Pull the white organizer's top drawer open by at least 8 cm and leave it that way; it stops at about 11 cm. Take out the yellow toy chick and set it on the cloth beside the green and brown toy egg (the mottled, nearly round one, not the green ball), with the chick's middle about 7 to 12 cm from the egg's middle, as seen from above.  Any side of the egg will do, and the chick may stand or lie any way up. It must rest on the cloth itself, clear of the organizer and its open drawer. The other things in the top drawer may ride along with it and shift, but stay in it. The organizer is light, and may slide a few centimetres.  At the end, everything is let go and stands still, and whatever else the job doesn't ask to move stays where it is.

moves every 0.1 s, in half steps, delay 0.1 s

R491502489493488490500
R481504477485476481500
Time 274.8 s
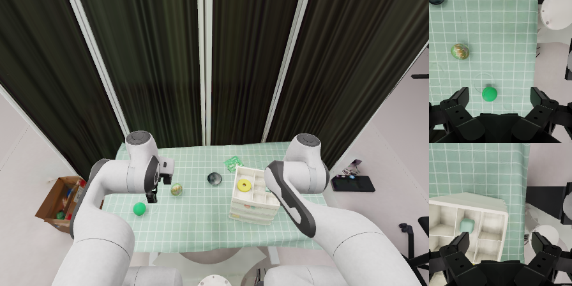C549 R567710360499600498502498400085e569623243 L442707361498600503502503400085e445624240

R474506467480464471500
R470506462474460467500
R470506462472458464500
R472506464472456464500
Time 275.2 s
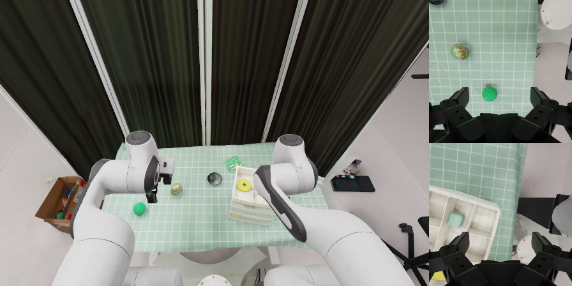C549 R563711356512599492516490402085e569623244 L442707361498600503502503400085e445624240

R474506465470456464500
R476504465470456464500
R476504467470458464500
R476504469470458464500
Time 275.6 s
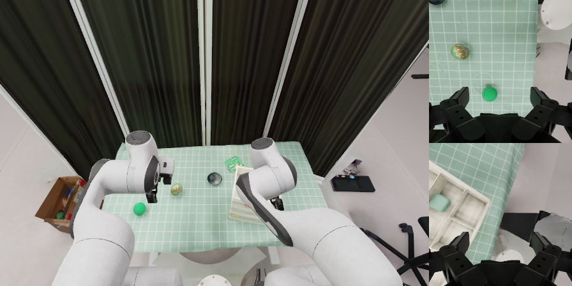C549 R558712350531594485533474409085e568621247 L442707361498600503502503400085e445624240

R478504471470458464500
R477506473470458464500
R477508475470458464500
R477510477470458462500
